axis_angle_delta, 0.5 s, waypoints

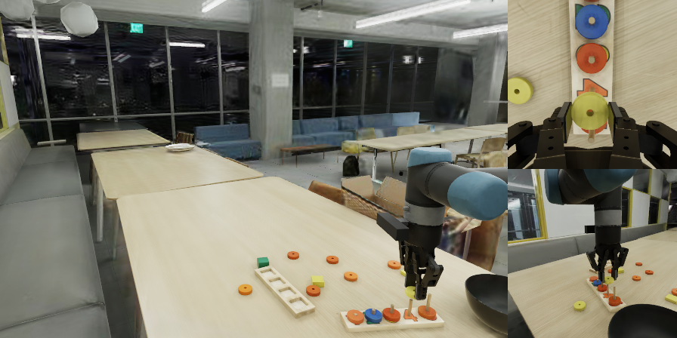R 405 -132 88, 0 0 -100, 76 -65 -1, 33. Camera 188 569 509, 70 -68 -23, -70 -71 -1

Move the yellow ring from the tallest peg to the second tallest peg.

position: 0.2 0.5 -0.6; rotation: -0.11 -0.55 0.83 0.1; gripper: 0.0
